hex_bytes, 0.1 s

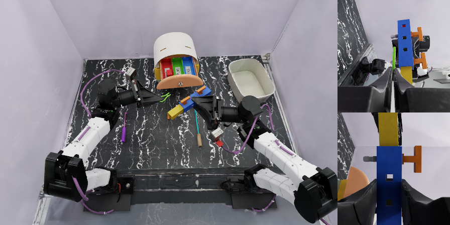R 75 638 408, -100 -3 8, 2 -100 -2, 32. L -55 651 446, 94 4 34, 10 -98 -16, 3. Camera 951, -2 86 50, 100 3 0

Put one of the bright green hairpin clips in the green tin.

800800800800800800FFF88C81885688685E866FFF
